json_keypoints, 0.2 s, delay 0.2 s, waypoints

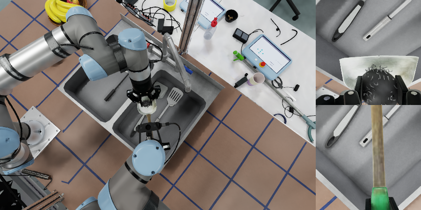R 432 -250 292, -1 0 -100, 75 -66 0, 22. L 558 -105 301, -29 -32 -90, 74 -67 0, 40. Camera 492 -229 976, 13 12 -98, 64 -77 -1
{"right": {"points": [432.4, -249.6, 412.0, 416.0, -235.8, 292.1, 447.6, -263.5, 292.0]}, "left": {"points": [592.6, -66.1, 409.1, 580.4, -124.8, 300.9, 535.8, -84.8, 300.8]}}

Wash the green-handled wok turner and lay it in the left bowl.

{"right": {"points": [432.7, -249.2, 412.4, 424.4, -242.8, 292.4, 439.4, -256.0, 292.3]}, "left": {"points": [615.3, -41.2, 409.5, 587.4, -87.3, 301.7, 572.6, -73.9, 301.7]}}
